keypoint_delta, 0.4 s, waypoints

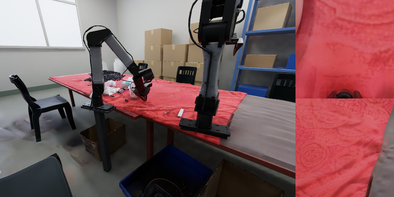R 399 9 727, 22 88 43, 91 -3 -41, 98. L -25 311 858, 22 88 41, 87 2 -50, 13. Camera 331, 0 34 94, 100 1 0

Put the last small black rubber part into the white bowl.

R500500500496500502504500498 L491416509484506494508506481
